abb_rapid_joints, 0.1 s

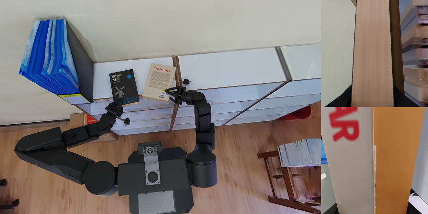R joints -23 17 -3 -120 -114 -55 61, 400 -104 323, 31 95 -2, -4 -1 -100, 51. L joints 77 -65 -110 131 -25 18 -38, 385 148 314, 83 -55 -4, -3 3 -100, 27. Camera 31 -38 1212, 31 -2 -95, -9 -100 -1
T_ROB_R: MoveAbsJ [-22.8,16.9,-2.6,-120.4,-114.4,-54.9,61.3], vmax, fine, tool0;
T_ROB_R: g_MoveTo 50.6;
T_ROB_L: MoveAbsJ [77.5,-65.0,-110.4,131.3,-25.0,17.5,-37.6], vmax, fine, tool0;
T_ROB_L: g_MoveTo 26.8;

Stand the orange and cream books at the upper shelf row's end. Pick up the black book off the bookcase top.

T_ROB_R: MoveAbsJ [-25.6,16.4,-5.1,-122.7,-114.1,-58.6,62.9], vmax, fine, tool0;
T_ROB_R: g_MoveTo 8.4;
T_ROB_L: MoveAbsJ [80.2,-66.2,-109.0,133.4,-23.2,16.7,-37.0], vmax, fine, tool0;
T_ROB_L: g_MoveTo 0.0;
